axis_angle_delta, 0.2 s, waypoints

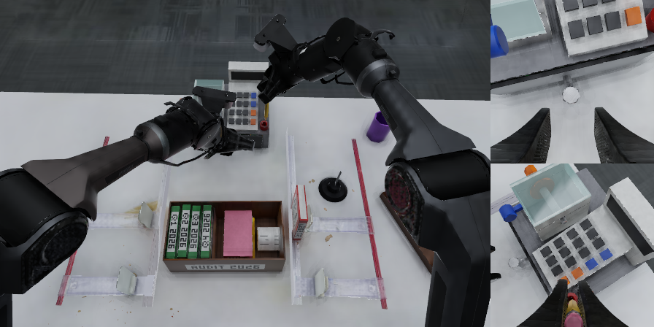R 522 -82 190, 32 49 -81, 84 -54 0, 7. L 450 15 90, 46 -11 -88, -24 -97 -1, 32. Camera 13 -38 692, 54 0 -84, 0 -100 0

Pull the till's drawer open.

right position: 0.0 0.0 0.0; gripper: 0.0
left position: 0.2 -0.1 -0.2; rotation: -0.88 -0.47 0.12 0.5; gripper: 3.2
